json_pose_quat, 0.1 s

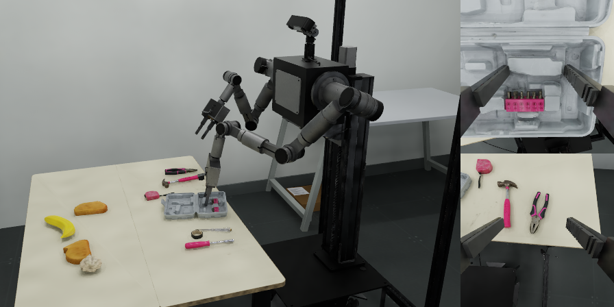R 340 -398 183, 61 4 -79, 6 -100 0, 75. L 429 -24 25, 21 -6 -98, -28 -96 0, 66. Camera 939 1679 872, -32 -88 -34, -94 34 0
{"right": {"position": [0.340, -0.398, 0.183], "rotation": [0.012, -0.947, -0.029, -0.320], "gripper": 0.075}, "left": {"position": [0.429, -0.024, 0.025], "rotation": [0.016, 0.984, -0.139, 0.108], "gripper": 0.066}}

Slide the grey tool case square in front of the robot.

{"right": {"position": [0.340, -0.398, 0.182], "gripper": 0.076}, "left": {"position": [0.424, -0.035, 0.026], "rotation": [0.009, 0.991, -0.079, 0.112], "gripper": 0.054}}
